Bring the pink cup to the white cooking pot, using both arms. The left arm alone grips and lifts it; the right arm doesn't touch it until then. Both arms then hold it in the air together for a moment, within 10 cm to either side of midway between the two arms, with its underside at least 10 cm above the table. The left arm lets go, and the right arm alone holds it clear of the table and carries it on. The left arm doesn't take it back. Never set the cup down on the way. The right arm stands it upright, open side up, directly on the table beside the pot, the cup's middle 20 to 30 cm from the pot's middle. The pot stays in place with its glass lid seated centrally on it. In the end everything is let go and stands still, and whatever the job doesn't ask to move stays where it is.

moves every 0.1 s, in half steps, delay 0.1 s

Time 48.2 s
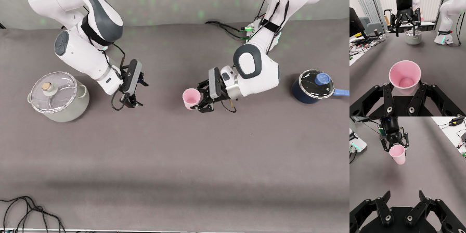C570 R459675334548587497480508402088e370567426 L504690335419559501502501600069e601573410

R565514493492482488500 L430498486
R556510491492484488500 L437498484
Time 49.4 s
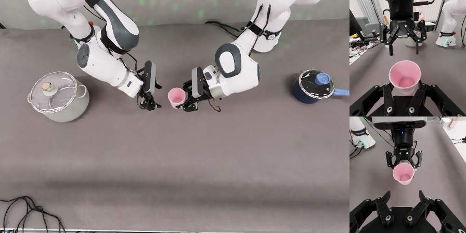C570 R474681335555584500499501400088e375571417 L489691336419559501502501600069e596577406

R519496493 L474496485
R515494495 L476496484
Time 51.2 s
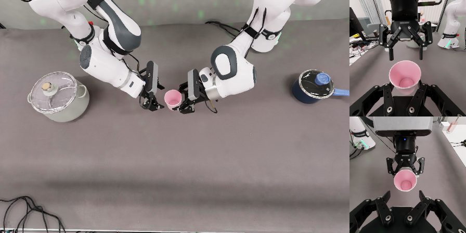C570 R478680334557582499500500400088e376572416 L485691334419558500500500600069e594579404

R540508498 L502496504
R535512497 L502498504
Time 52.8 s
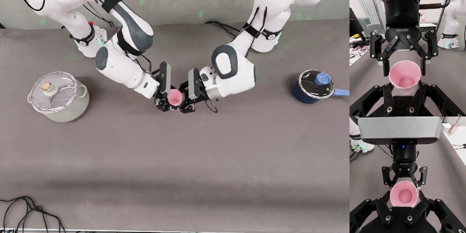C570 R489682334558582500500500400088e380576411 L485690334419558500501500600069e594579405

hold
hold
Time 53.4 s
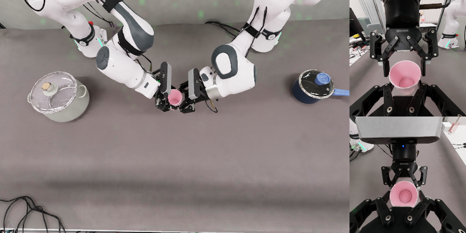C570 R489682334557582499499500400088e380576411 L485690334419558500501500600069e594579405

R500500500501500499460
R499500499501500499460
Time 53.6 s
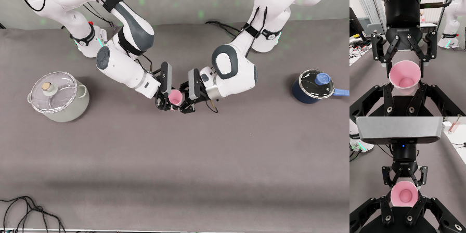C570 R489682334557582500499500400076e381576411 L486690334419558500500500600069e594579405

R499500499501500499460
R499500499501500499460
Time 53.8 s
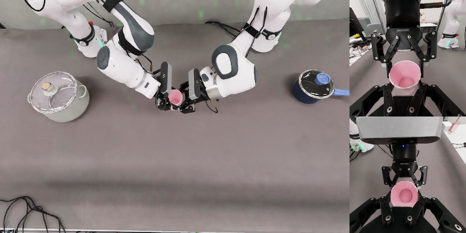C570 R489682334557582500499500400076e381576411 L486690334419558500500500600069e594579405

hold
hold
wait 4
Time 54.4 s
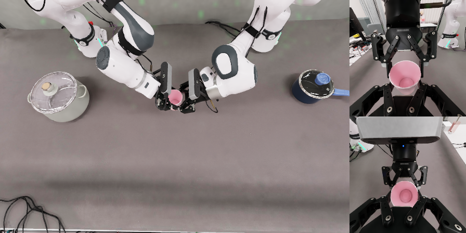C570 R489682334557582500499500400076e381576411 L486690334419558500500500600069e594579405

hold
hold
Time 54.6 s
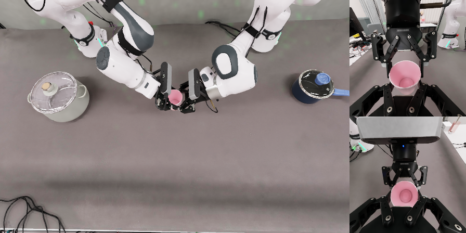C570 R489682334557582500499500400076e381576411 L486690334419558500500500600069e594579405

hold
L497500500499502501520
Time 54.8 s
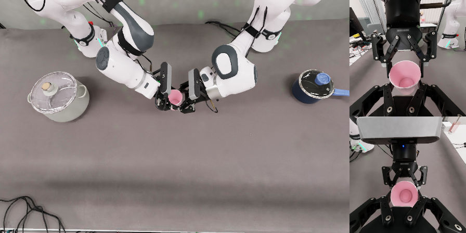C570 R489682334557582500499501400076e380576411 L486690334419558500500500600069e594579405

L497500500499502501520
L497500500499502501520
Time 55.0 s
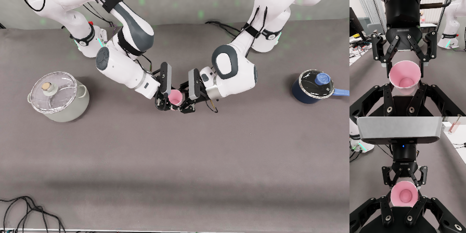C570 R489682334557582500499501400076e380576411 L485690334418558501500499600072e594579405

L500502497497500500513
R504498504 L505504491
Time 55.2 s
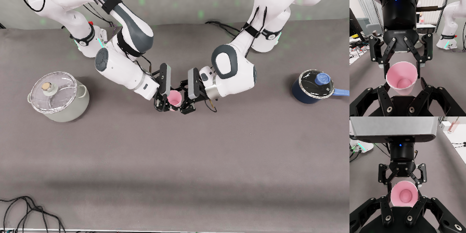C570 R489682333557582500498501400076e380576410 L485690335418557502501499600088e594579405

R506496505 L505504491
R505496507 L505504491
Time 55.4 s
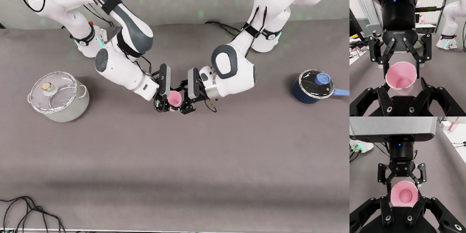C570 R488683333557582500498501400076e380576410 L485690335418557502502499600088e594579405

R505496507 L505504491
R505496507 L505504491
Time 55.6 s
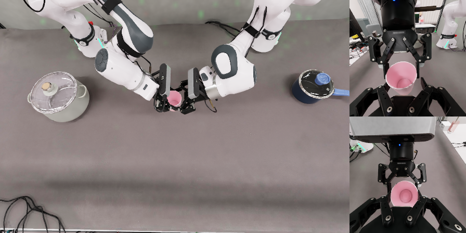C570 R489682333557582500499501400076e380576410 L485690335418557501502500600088e594579405

R505498507 L504502496
R502498504 L503502497
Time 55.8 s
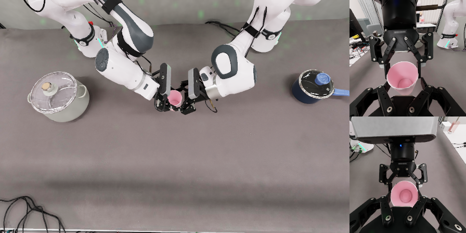C570 R489682334557582500499501400076e380576410 L485690335418558501501501600088e594579405

R469500505 L520490499
R438500506 L538476499
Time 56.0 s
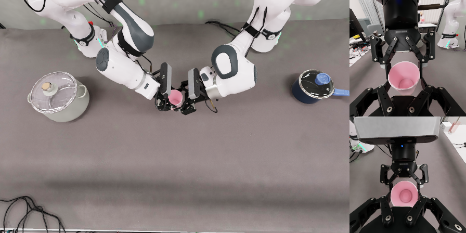C570 R489682334557582500499501400076e380576410 L485690334418558500501501600088e594579405

R409500512 L555464501
R412498515 L551464508
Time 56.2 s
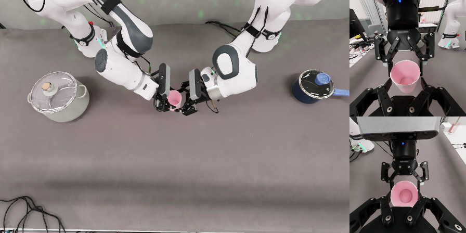C570 R487683333558581500500501400076e380576410 L487689333418558499499501600088e595578405

R402494526 L562456518
R399490533 L571450523504506498500
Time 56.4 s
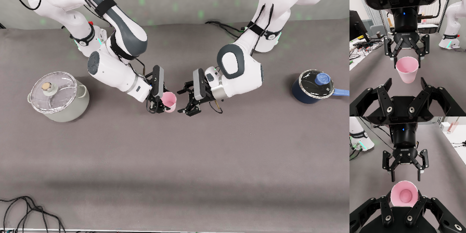C570 R482683332558581500499501400076e378574411 L490687331418557498498502600088e597576407

R389492538 L582446525503506497500
R406492534 L569456524505506497500
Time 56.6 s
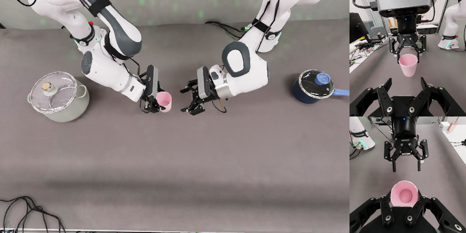C570 R476683333558581500500501400076e375573413 L494683331417556498499502600088e599574409

R403494534 L571456526505504497500
R400496534 L571456528507504495500
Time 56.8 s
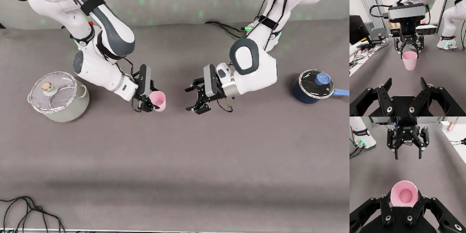C570 R470683334558581500500501400076e373571416 L499680331417556498499503600088e602572412

R392500535 L575454527507504495500
R408498531 L561464528507504495500
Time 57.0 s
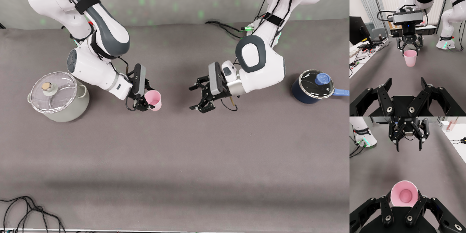C570 R466683335558581500500500400076e372570418 L502678331417556498499503600088e603571414

R403498531 L554468527507502495500
R400498531 L547474528507502495500
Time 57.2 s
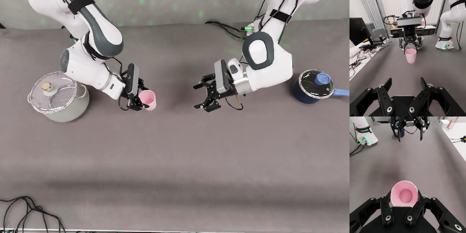C570 R458684336558581500500501400076e370568421 L507674331417556498500504600088e605569418

R390500533 L544476529510504495500
R407498530 L536482526510504495500
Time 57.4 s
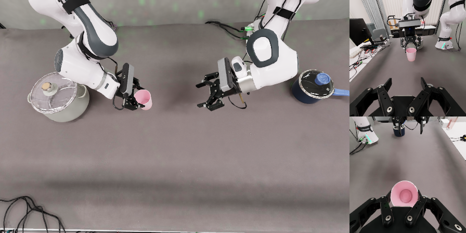C570 R453685337558582501500501400076e368567423 L510672331417556497499504600088e607568420

R404500530 L528488522508502497500
R403502531 L518494522507502495500
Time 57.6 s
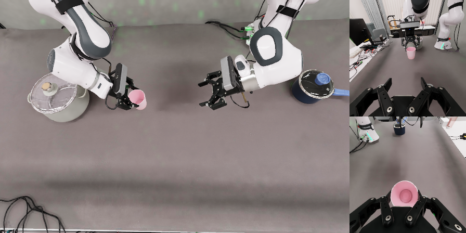C570 R447686337558582501500501400076e367566425 L512670331417556498500503600088e607567422

R394506535 L514500523507504495500
R411504531 L510500522507504495500
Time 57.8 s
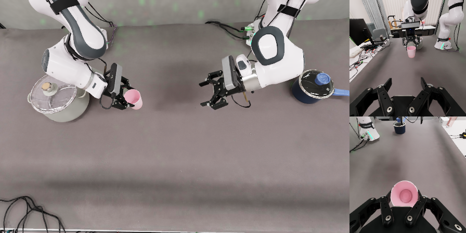C570 R441687338557582501500500400076e366566427 L513670331417556498499503600088e608567422

R411506531 L510498522507504495500
R408508531 L509496516505502497500
